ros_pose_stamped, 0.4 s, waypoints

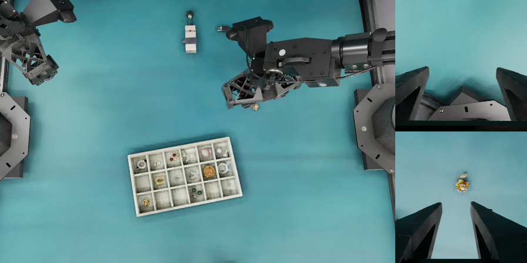R 66 -140 61, 0 0 -100, 27 -96 0, 25. L 139 314 109, -1 1 -100, -81 -59 0, 63. Camera -152 -8 794, 20 0 -98, -2 -100 0
right_pose: {position: {x: 0.0660, y: -0.1401, z: 0.0606}, orientation: {x: 0.991, y: 0.134, z: -0.002, w: 0.002}}
right_gripper: {position: 0.0249}
left_pose: {position: {x: 0.1389, y: 0.3137, z: 0.1088}, orientation: {x: -0.890, y: 0.455, z: 0.006, w: 0.002}}
left_gripper: {position: 0.0634}

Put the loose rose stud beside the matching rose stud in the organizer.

right_pose: {position: {x: 0.0657, y: -0.1461, z: 0.0412}, orientation: {x: 0.990, y: 0.137, z: -0.008, w: 0.011}}
right_gripper: {position: 0.0259}
left_pose: {position: {x: 0.1392, y: 0.3136, z: 0.1090}, orientation: {x: -0.890, y: 0.455, z: 0.006, w: 0.001}}
left_gripper: {position: 0.0635}
